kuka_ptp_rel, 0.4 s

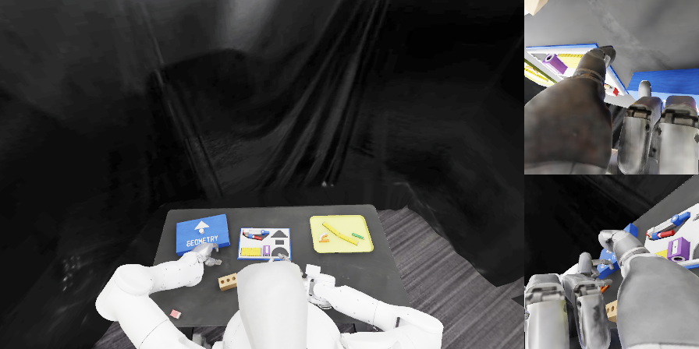R joints 26 -53 27 112 103 -10 -26, 387 -30 215, 90 38 21, 42 -89 -16, 23, tips -44 -80 197, -42 -109 196, -22 -77 99, -3 -78 93, 16 -85 82. L joints 109 -46 -66 93 -52 -30 -8, 478 243 59, 9 -32 -94, 95 31 -1, 48, tips -54 64 200, -53 121 198, -28 75 100, -8 77 94, 9 86 86. Camera -46 25 1231, 66 -2 -75, -7 -100 -3

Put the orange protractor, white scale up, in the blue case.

R: GRIP(25.4)
L: PTP_REL {A1 4.23, A2 -7.62, A3 -7.46, A4 -2.91, A5 1.69, A6 0.74, A7 0.64}
L: GRIP(50.7)
